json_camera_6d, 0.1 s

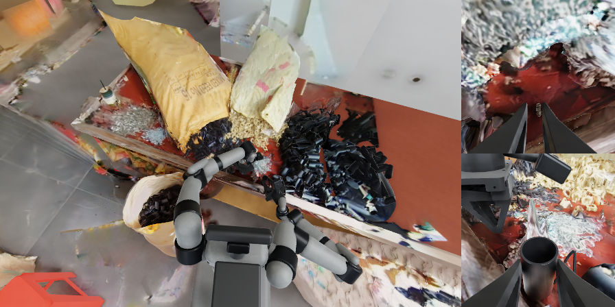R 184 144 1250, -44 -64 63, 89 -37 25, 31. L 68 101 1315, -1 53 85, 52 73 -45, 14. Camera 1174, 1 -53 -85
{"right": {"position": [0.184, 0.144, 1.250], "rotation": [-0.075, -0.673, -0.736, 0.893, -0.373, 0.250], "gripper": 0.031}, "left": {"position": [0.068, 0.101, 1.315], "rotation": [0.856, -0.433, 0.282, 0.517, 0.726, -0.453], "gripper": 0.014}}

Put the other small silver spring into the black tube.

{"right": {"position": [0.184, 0.144, 1.250], "rotation": [-0.076, -0.673, -0.736, 0.893, -0.374, 0.249], "gripper": 0.025}, "left": {"position": [0.069, 0.101, 1.316], "rotation": [0.856, -0.434, 0.281, 0.517, 0.726, -0.453], "gripper": 0.006}}
